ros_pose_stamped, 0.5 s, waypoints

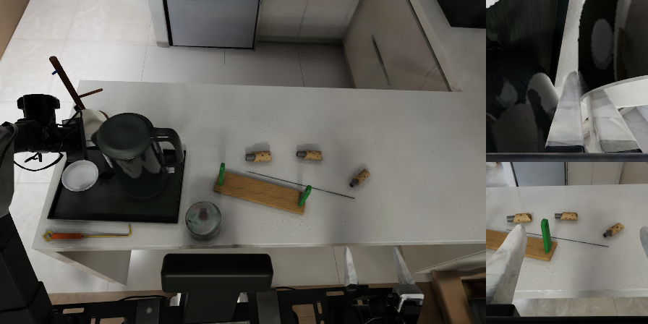R 134 -335 237, 100 1 -5, 1 -100 0, 97. L 466 336 122, 51 -29 -81, 86 15 49, 6. Camera -5 -3 871, 48 -9 -87, -2 -100 9
right_pose: {position: {x: 0.1341, y: -0.3351, z: 0.2372}, orientation: {x: -0.726, y: -0.002, z: -0.688, w: 0.002}}
right_gripper: {position: 0.0968}
left_pose: {position: {x: 0.4662, y: 0.3359, z: 0.1223}, orientation: {x: 0.650, y: 0.695, z: 0.069, w: 0.300}}
left_gripper: {position: 0.0058}

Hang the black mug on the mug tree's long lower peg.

left_pose: {position: {x: 0.5210, y: 0.3146, z: 0.1171}, orientation: {x: 0.779, y: 0.505, z: 0.169, w: 0.332}}
left_gripper: {position: 0.0000}
